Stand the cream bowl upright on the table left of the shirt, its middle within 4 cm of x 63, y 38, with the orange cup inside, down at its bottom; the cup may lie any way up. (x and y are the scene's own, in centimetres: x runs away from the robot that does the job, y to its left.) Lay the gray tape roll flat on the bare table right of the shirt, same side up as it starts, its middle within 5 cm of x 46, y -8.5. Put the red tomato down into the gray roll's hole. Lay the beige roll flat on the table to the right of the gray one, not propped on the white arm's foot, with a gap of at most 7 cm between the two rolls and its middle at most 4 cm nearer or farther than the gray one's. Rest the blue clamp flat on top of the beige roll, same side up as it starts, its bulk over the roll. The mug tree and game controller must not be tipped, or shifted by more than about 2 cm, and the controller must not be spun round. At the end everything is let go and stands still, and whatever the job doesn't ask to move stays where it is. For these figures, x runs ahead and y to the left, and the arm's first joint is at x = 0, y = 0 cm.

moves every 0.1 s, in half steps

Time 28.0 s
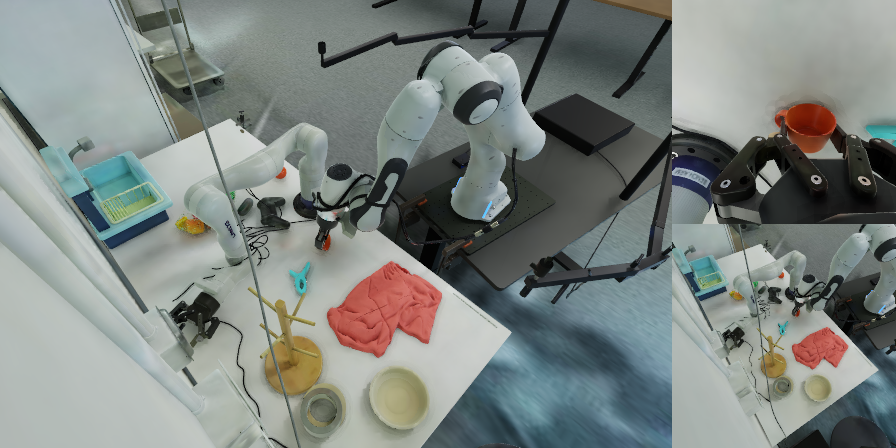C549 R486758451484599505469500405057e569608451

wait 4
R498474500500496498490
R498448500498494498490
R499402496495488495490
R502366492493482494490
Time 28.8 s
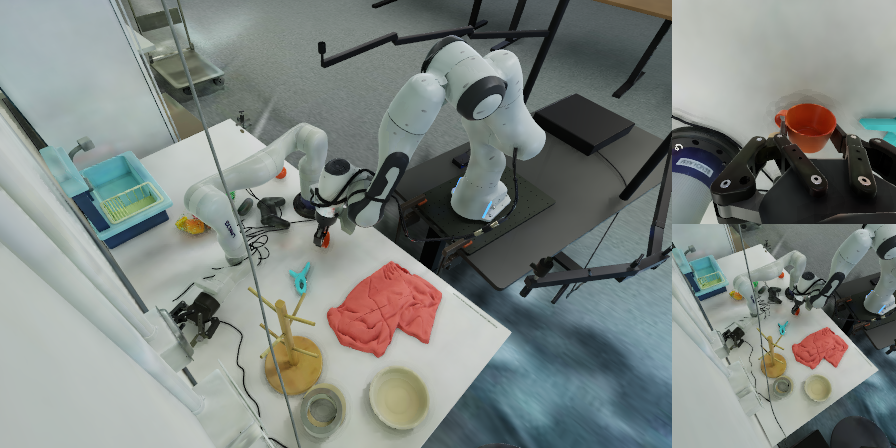C549 R485752450485599504470499405057e572604453

R523364460491476492490
R546378428491472492490
R562422409493474493490
R566462405495478495490
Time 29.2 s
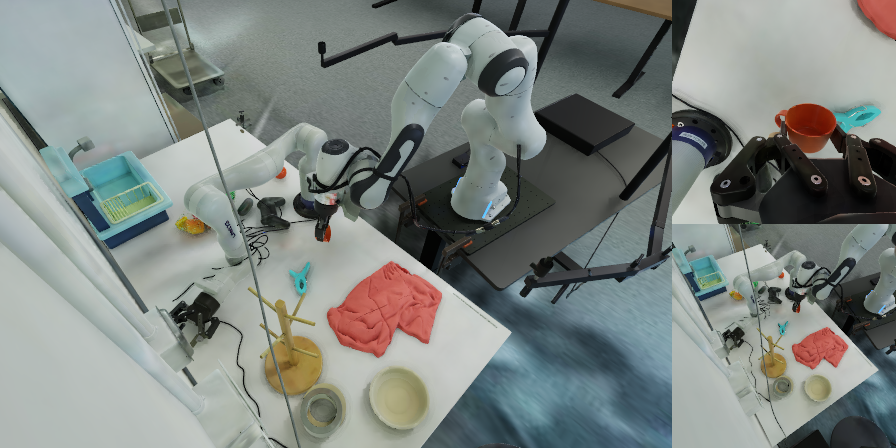C549 R488734440489599497479495402057e581595458

R563490413497482495490
R547504438499486496490
R543506439498488498490
R540502435498490498490
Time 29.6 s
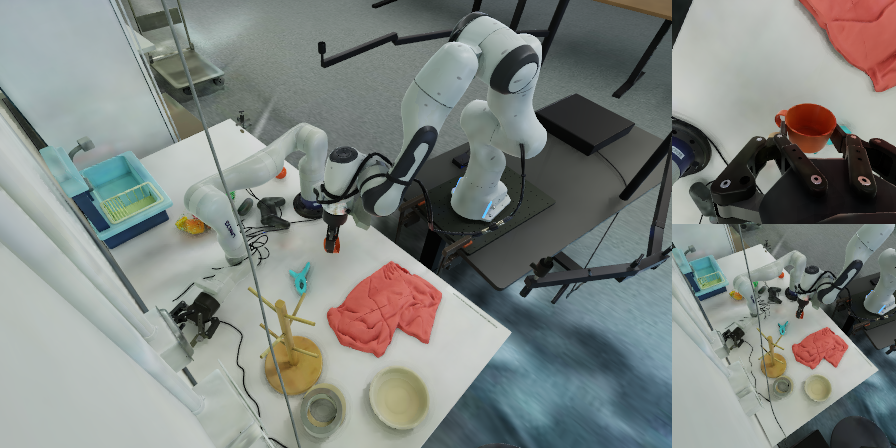C549 R495734428492600495486494401057e585593457

R542500423496488497490
R538498436496490497490
R536498432496490497490
R537496428496492497490
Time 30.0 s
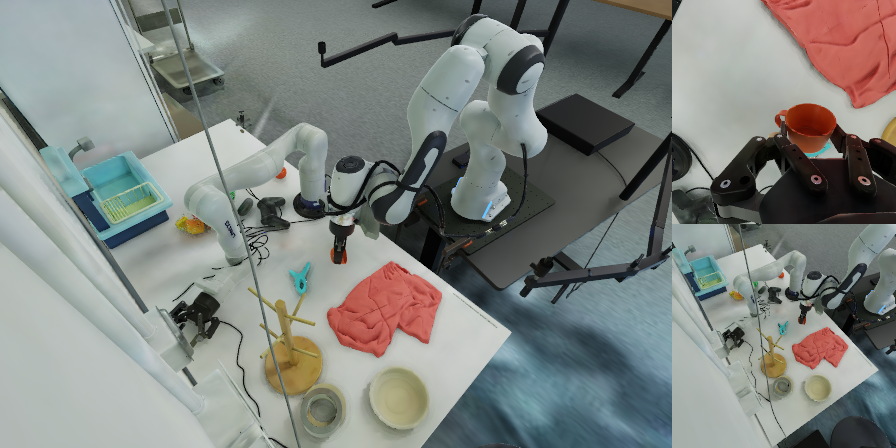C549 R501734418493600493492492401057e586593455

R539496418495490497490
R533496429496492497490
R532496425496492497490
R530496423496494497490
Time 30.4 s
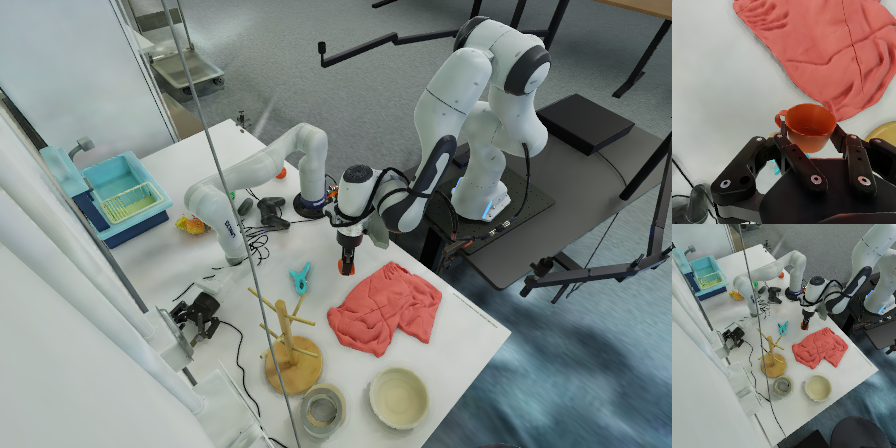C549 R506734407495599491496491400057e588593453

R532498413495492497490
R525500428496494497490
R526502424497494495490
R527506420497494495490
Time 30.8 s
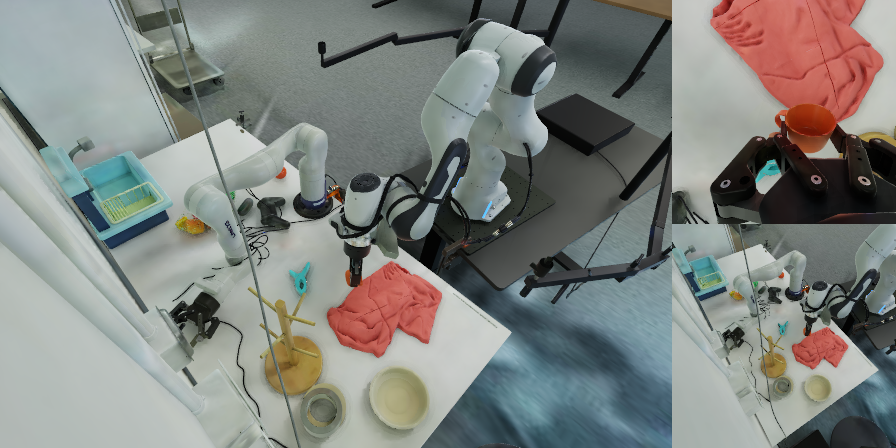C549 R512733397497599489500489401057e589594451

R529508410495492495490
R522512423496494497490
R522514421496492497490
R523516417496492497490
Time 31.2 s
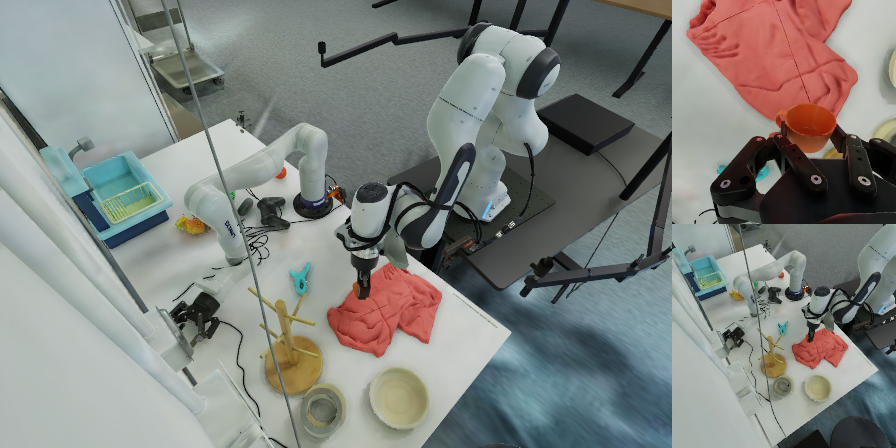C549 R517732386499599487504487401057e590594449

R525514407497492495490
R520514422497494495490
R519514418497492495490
R520516414496492497490
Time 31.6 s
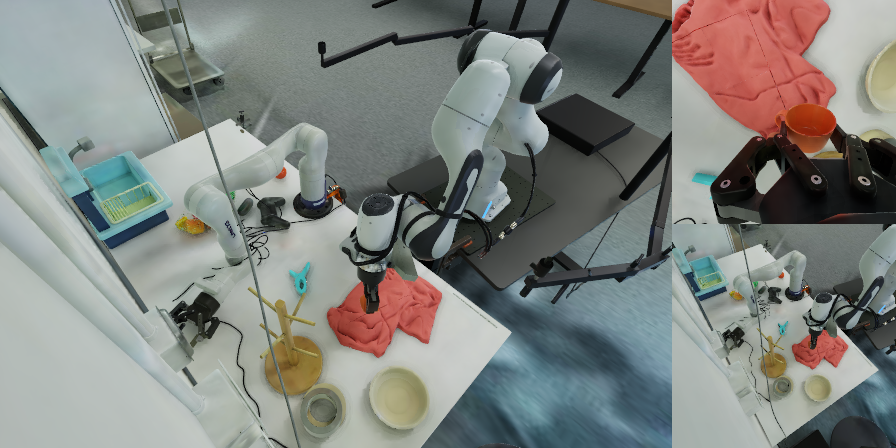C549 R522732375502599485508485401057e590596446

R524516405495490495490
R521516419496492497490
R522516415495492495490
R520516412495492495490
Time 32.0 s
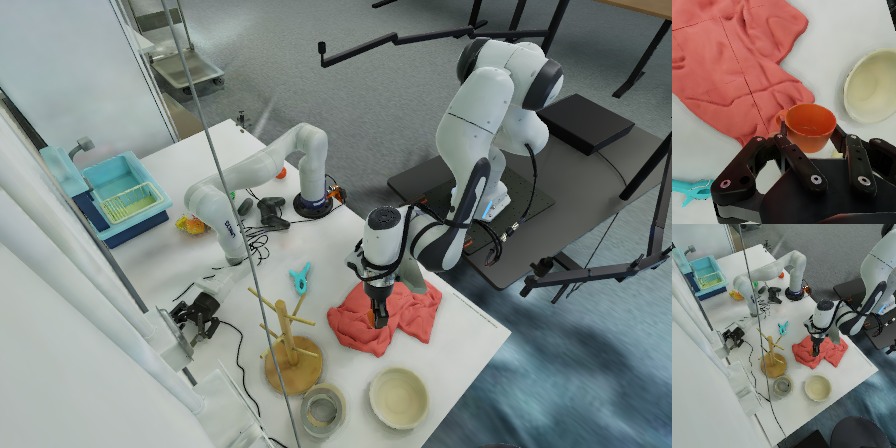C549 R526732364504598483513483402057e590599442

R524516403495490495490
R517516418497492495490
R518518412495490495490
R519518408495490495490
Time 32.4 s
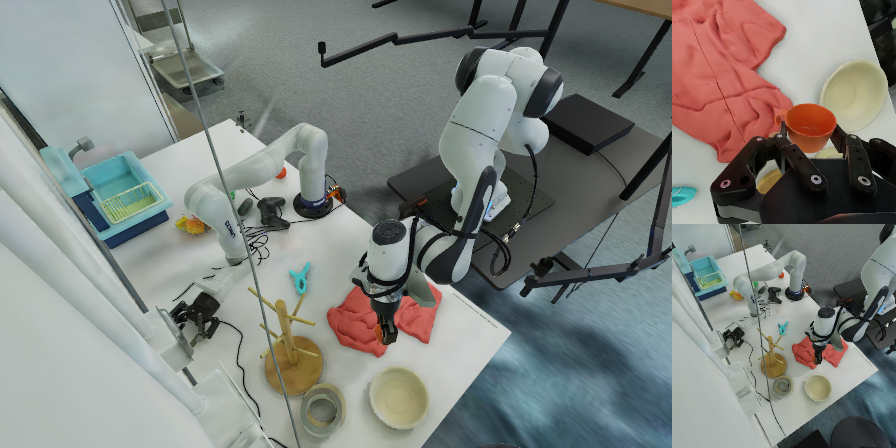C549 R531732353507598481517481403057e590602438

R521518398493488494490
R515518415495490495490
R518518412495490495490
R517518408495490495490
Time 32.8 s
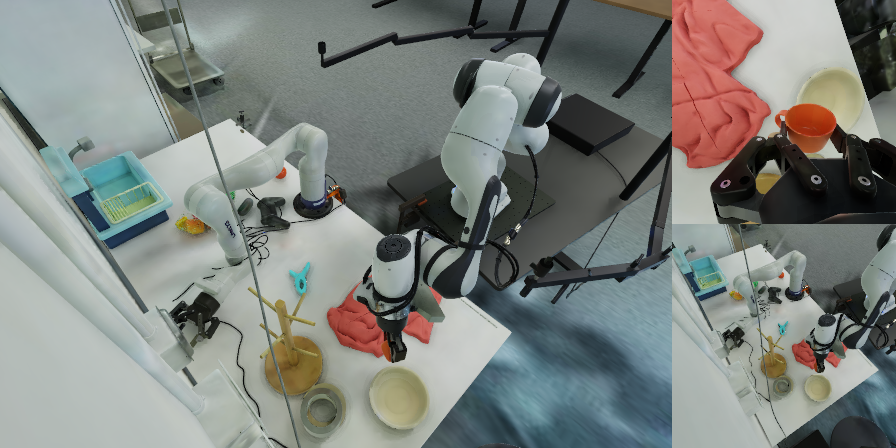C549 R534732342510597480522478405057e589605434

R521518398495488495490
R516518411495490495490
R516532411495490495490
R516546411495492495490
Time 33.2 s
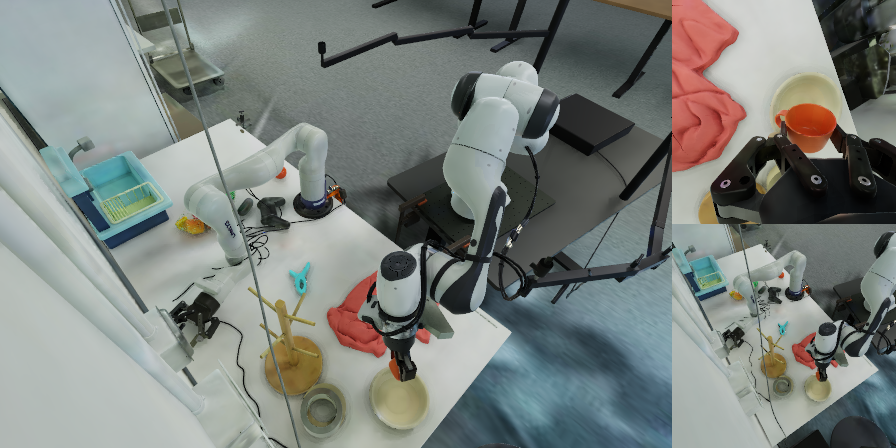C549 R538732330513597478526475407057e588610430

R512548421495492495490
R507568436496494497490
R501580453
R497578467
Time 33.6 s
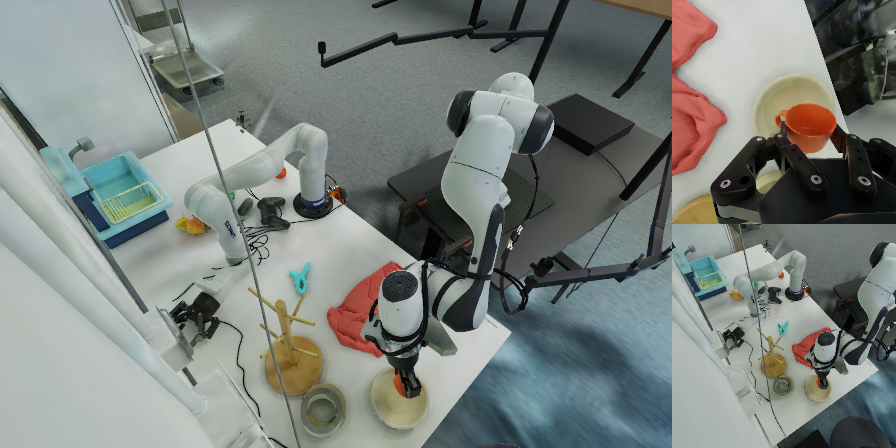C549 R541739324515596478528475407057e586617425

R493574474
R491564476
R491554476
R492548478
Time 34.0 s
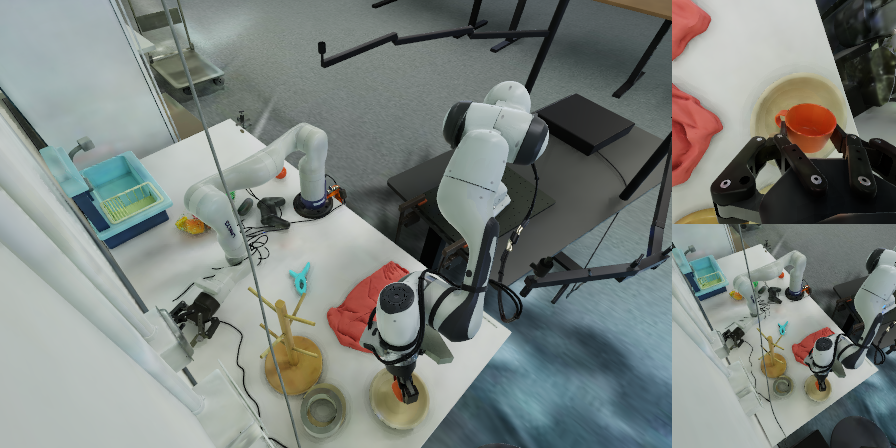C549 R541747323515597479528476407057e585622422

R492542478494498501490
R494534480494498501490
R494532480494498501490
R494532480494498501490
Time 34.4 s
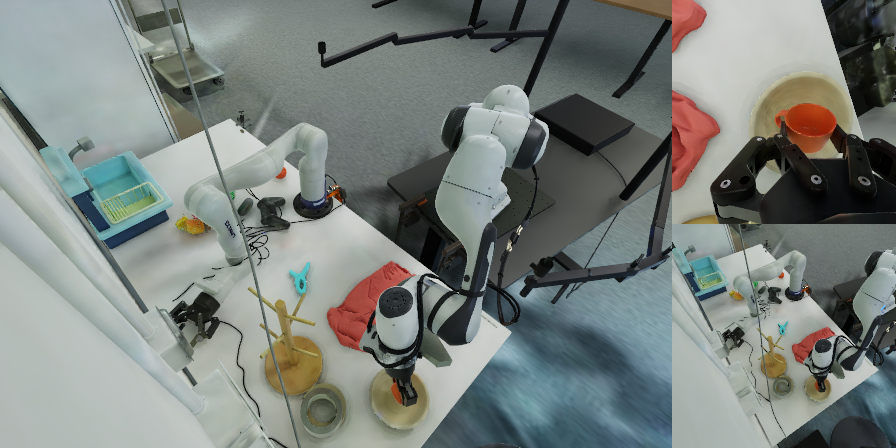C549 R541750323516597480528476407057e584624421

R493532482494498501490
R493536482494498501490
R493530482494498501490
R493526482494498501490
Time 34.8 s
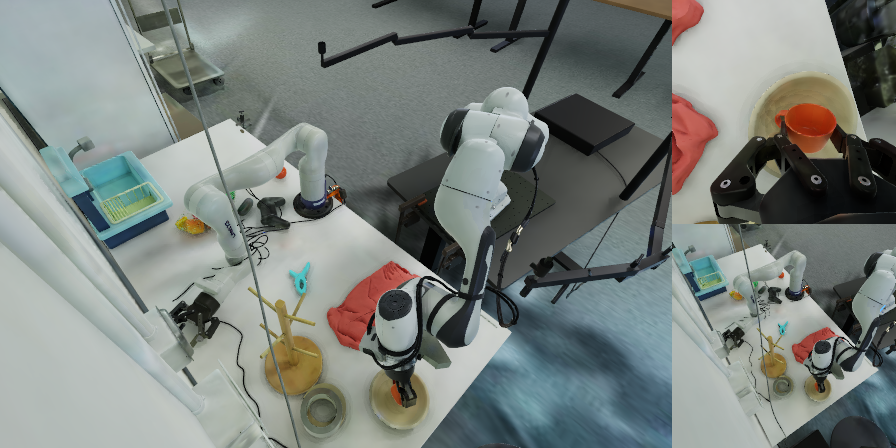C549 R541752323516597480528476407057e584626421

R493520482494498501490
R493518482494498501490
R493516482494498501490
R495516487
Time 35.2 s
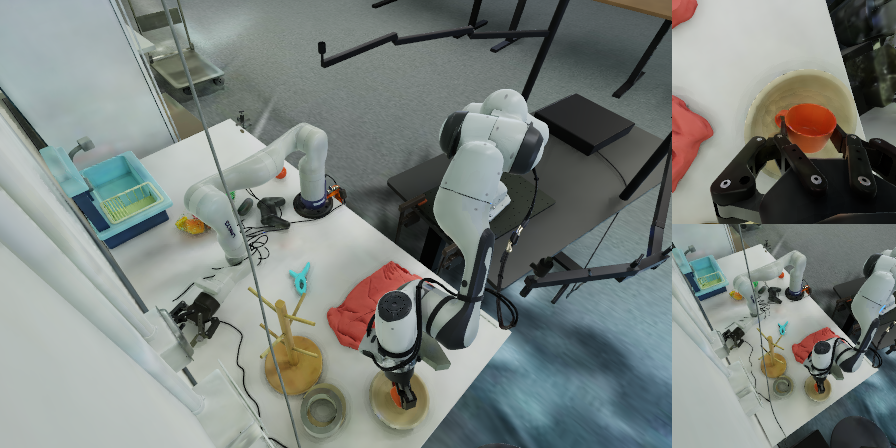C549 R541753322516596478529475408057e583627420

R494512491
R495506495
hold
hold
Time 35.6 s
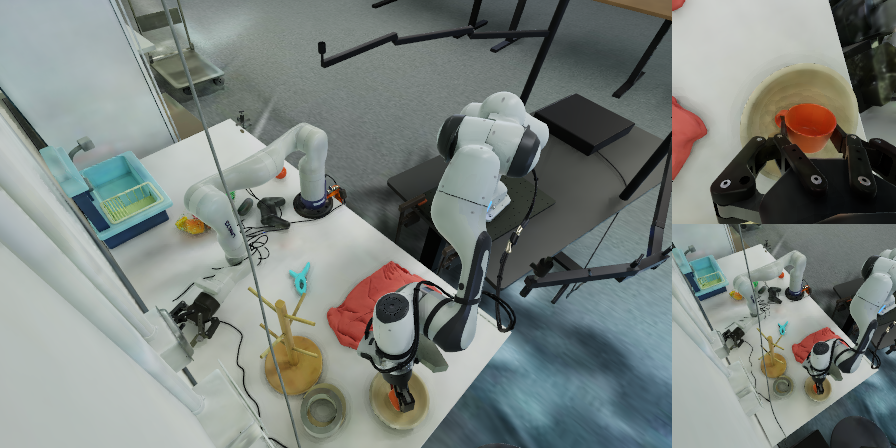C549 R540755321516596477529473408057e582629420

hold
R504498503
R504498503
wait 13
R502498502500500500517
R502498502500500500517
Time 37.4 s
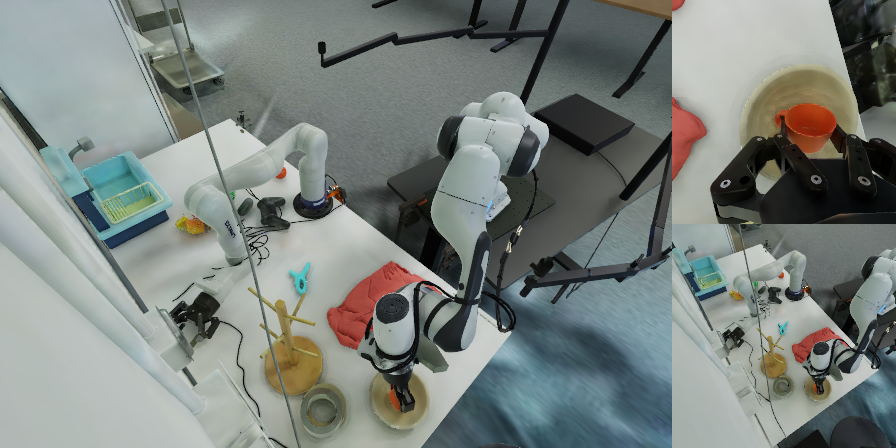C549 R540755321516596477529473408060e582629420

R502498502500500500517
R502498502500500500511
hold
hold
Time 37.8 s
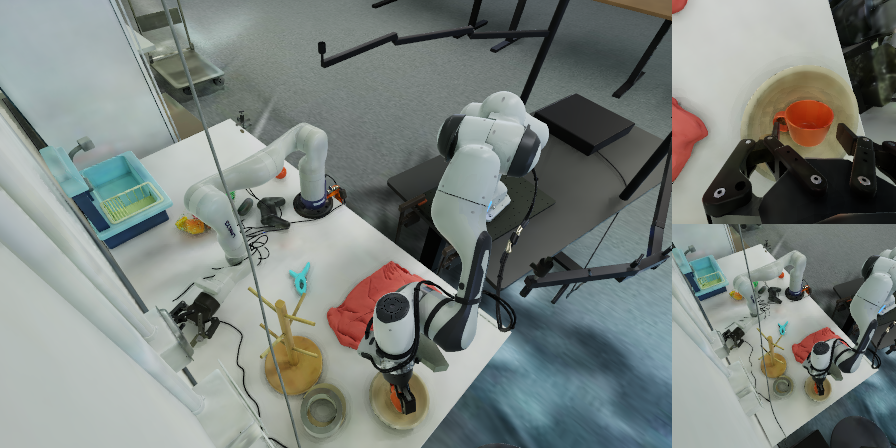C549 R540755321516596477529473408074e582629420

hold
hold
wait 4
R495480503
R492458509
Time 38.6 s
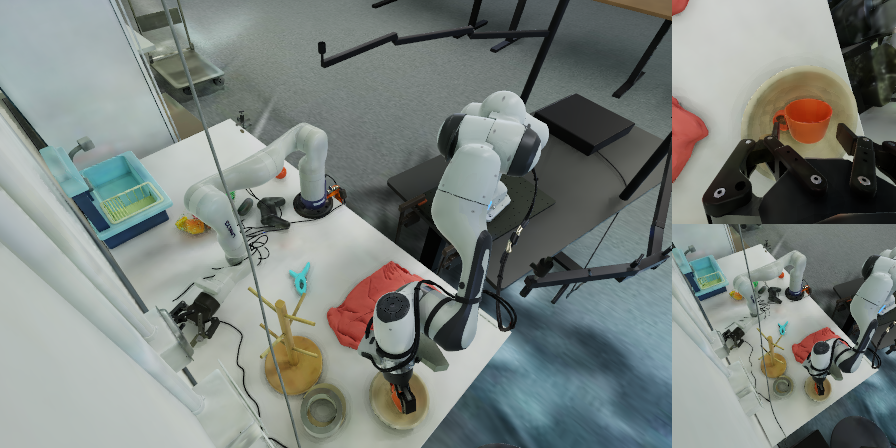C549 R540754321516596477529473408074e583627420

R486426518500494512500
R480402527501486523500
R459402522501480535500
R445414511502474541500
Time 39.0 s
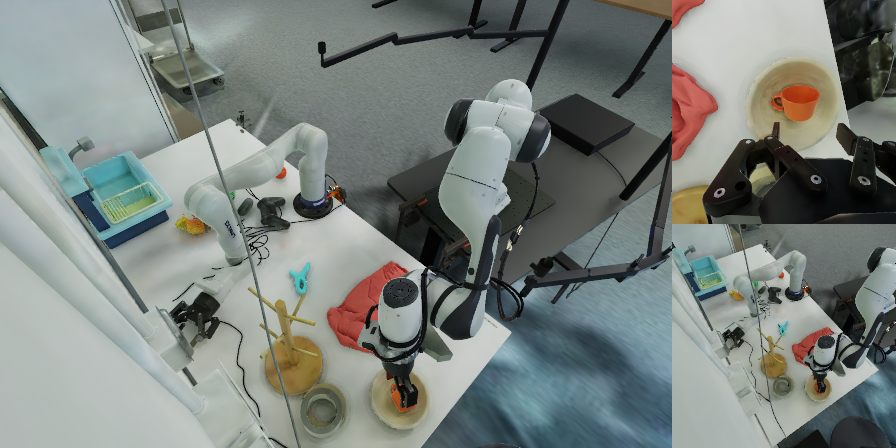C549 R536741321507597475537474411074e586620423

R427444495502476539491
R416472481504476538491
R413492474503480533493
R406500460503480533495
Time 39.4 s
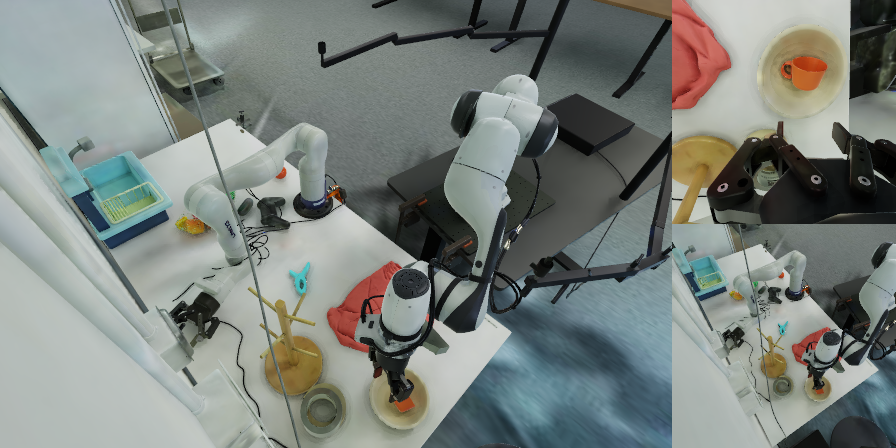C549 R526734320494597476549482415064e588618423

R399506446501478533495
R402510441501480533500
R404512439502480531495
R412514443502482529495
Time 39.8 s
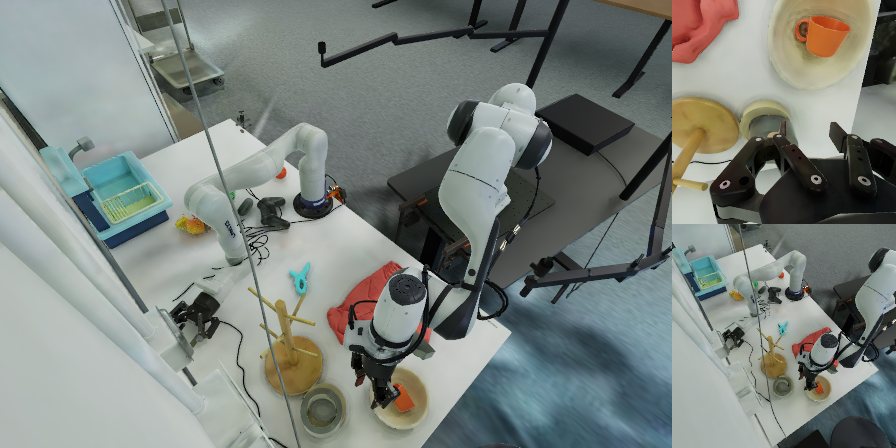C549 R515732315484595474558488420056e587623421

R421512445503484527500
R429512451501486525500
R441512457502488521500
R448512463502490519500
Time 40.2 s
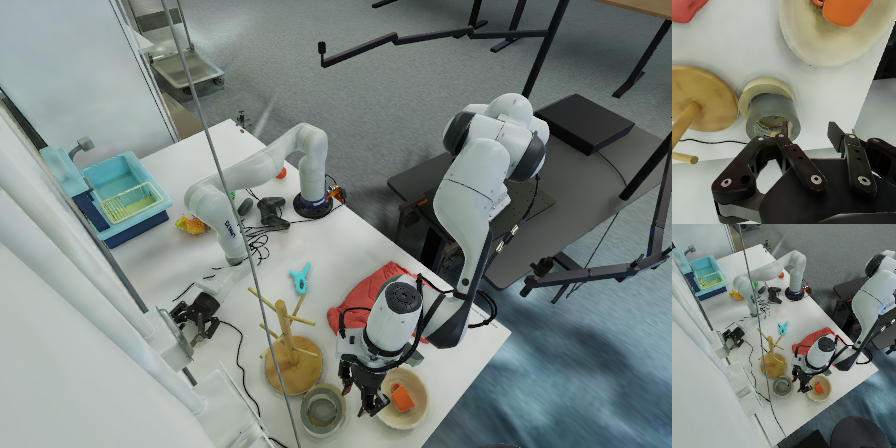C549 R508732311477593473563493423054e585629418

R456510466503492517500
R459510469501492515500
R461510472501492515500
R461510473501492515500
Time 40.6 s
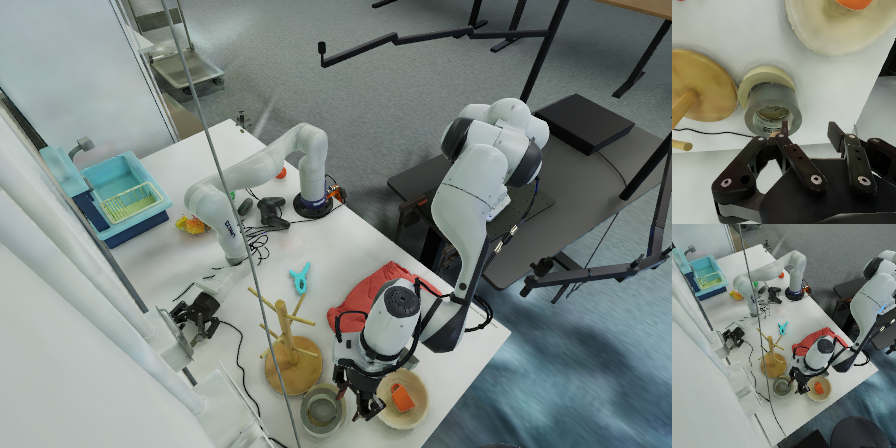C549 R504732309474592472566496425054e584632417

R460510475503492515500
R464510478503494513500
R470512479502494511500
R477512483502496509500
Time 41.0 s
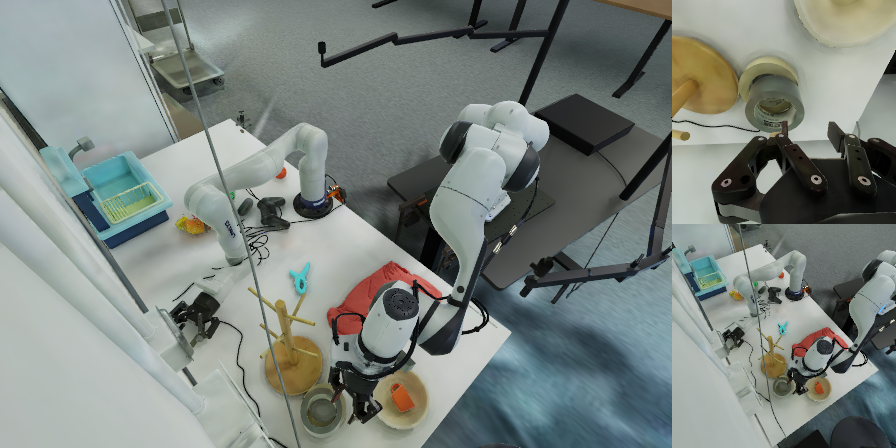C549 R502732307472592471567497426054e584634417

R480512486502496509500
R480512488502496509500
R480510488503496507500
R482508486501498506500
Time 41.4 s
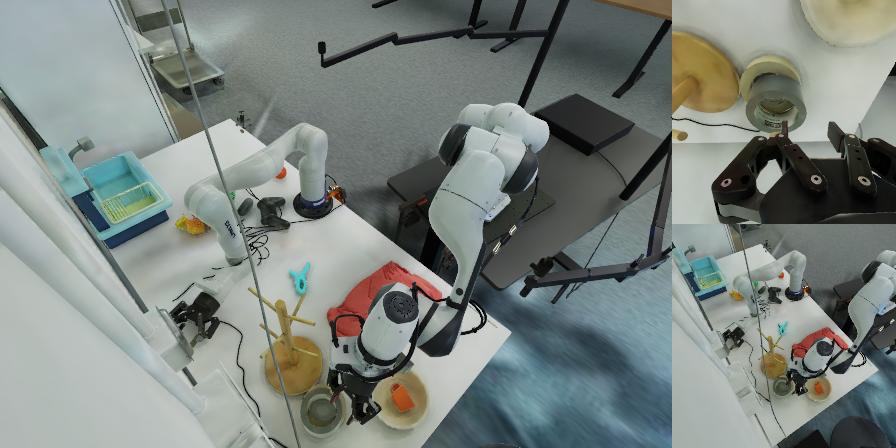C549 R501733307471591472568500427054e583636416

R486502487
R490494490
R493490493
R498490498
